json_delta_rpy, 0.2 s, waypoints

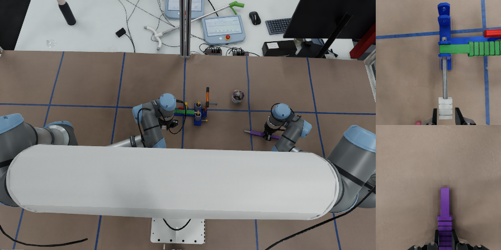R 438 -484 15, -1 -2 -100, -98 20 0, 23. L 432 93 111, 1 12 -99, -3 -99 -12, 32. Camera -153 -25 1505, 40 -1 -92, 2 -100 1

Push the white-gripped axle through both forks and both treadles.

{"right": {"position": {"x": -0.3, "y": -0.7, "z": -0.6}, "grip": 0.00}, "left": {"position": {"x": -27.5, "y": 5.7, "z": -1.6}, "rotation": {"roll": -6.2, "pitch": 0.4, "yaw": 0.0}, "grip": 0.37}}
